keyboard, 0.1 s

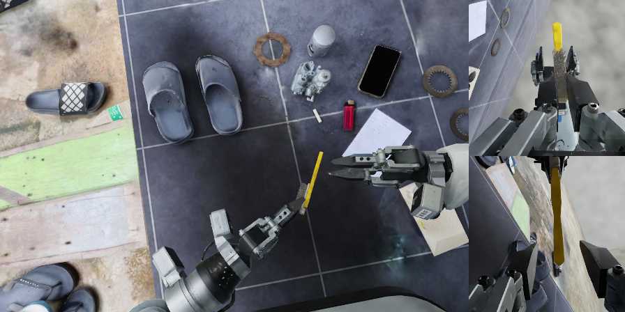R 172 448 41, -98 17 2, -16 -93 34, 42. L 103 437 -18, 76 11 64, -15 -93 34, 10. Camera 714, -1 99 14, 100 1 0

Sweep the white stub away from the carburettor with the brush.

R> a4 f1 x9 L> x10
